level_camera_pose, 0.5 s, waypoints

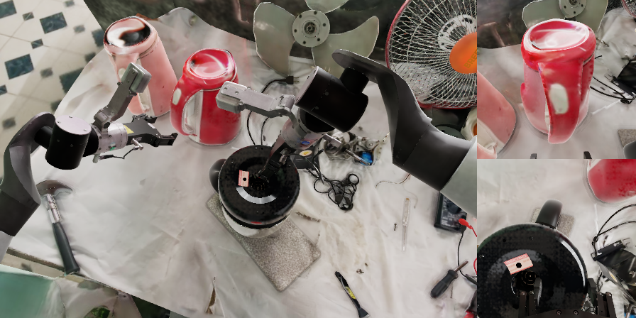R 65 643 300, -24 96 11, 44 0 90, 61. L -183 734 424, 47 71 53, 75 0 -66, 65. Camera 901, 0 91 42, 100 0 0
R516661325476596511544500590061 L454684356547571553575500434065

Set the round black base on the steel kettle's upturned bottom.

R516661325476597511544500590020 L454684356547571553575500434066
